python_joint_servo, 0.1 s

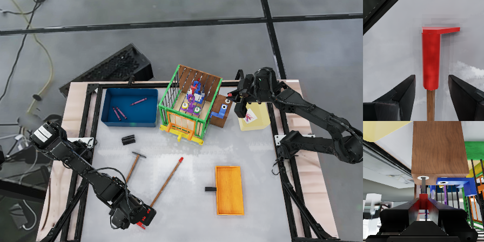R joints -52 59 38 -15 -25 -17, 207 -202 175, 32 76 -57, -92 39 0, 14. L joints -40 98 61 -31 1 81, -245 167 61, -26 -29 -92, 47 80 -38, 33. Camera -277 -1 1026, 40 1 -92, -1 -100 -1
right.servo_j([-0.900, 1.037, 0.665, -0.258, -0.438, -0.290])
right.gripper.move(0.014)
left.servo_j([-0.693, 1.702, 1.065, -0.535, 0.020, 1.415])
left.gripper.move(0.033)

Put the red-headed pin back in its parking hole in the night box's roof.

right.servo_j([-0.898, 1.045, 0.647, -0.233, -0.433, -0.288])
right.gripper.move(0.000)
left.gripper.move(0.034)
